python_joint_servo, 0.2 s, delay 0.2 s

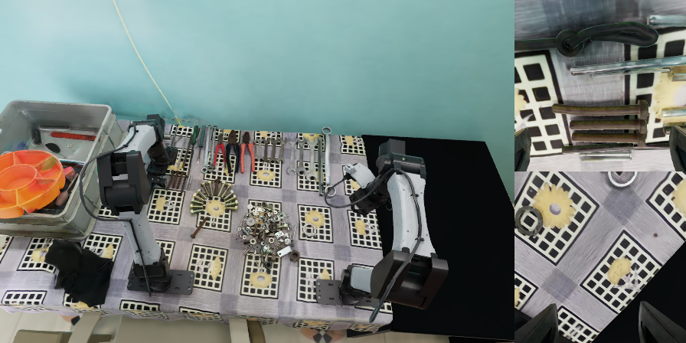R joints -8 75 71 -81 -7 -46, 222 -303 185, 11 10 -99, 62 -79 -1, 57. L joints 8 114 85 -63 0 -75, 360 342 53, -2 -1 -100, 99 -12 -2, 98. Camera -179 -10 977, 53 2 -85, 6 -100 1
right.servo_j([-0.146, 1.302, 1.243, -1.412, -0.115, -0.806])
right.gripper.move(0.057)
left.servo_j([0.147, 1.983, 1.480, -1.092, 0.007, -1.302])
left.gripper.move(0.098)

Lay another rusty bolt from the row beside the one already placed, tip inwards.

right.servo_j([-0.144, 1.302, 1.240, -1.406, -0.122, -0.813])
right.gripper.move(0.058)
left.servo_j([0.147, 1.996, 1.455, -1.047, 0.002, -1.301])
